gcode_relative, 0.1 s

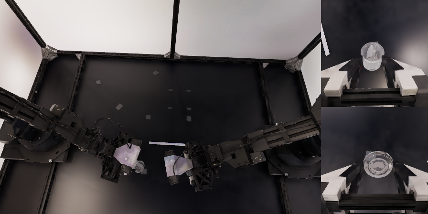R -89 -86 32, -3 14 -99, 97 22 0, 45. L -92 111 76, -13 -50 -86, -97 26 -1, 30. Camera -202 17 782, 42 2 -91, 6 -100 0

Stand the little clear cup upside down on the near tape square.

T1 G91 G1 X-1.1 Y-0.6 Z-3.3 A-1.7 B-0.5 C0.1 S41.5
T2 G91 G1 X0.1 Y-0.5 Z0.1 A0.0 B0.0 C0.0 S20.1
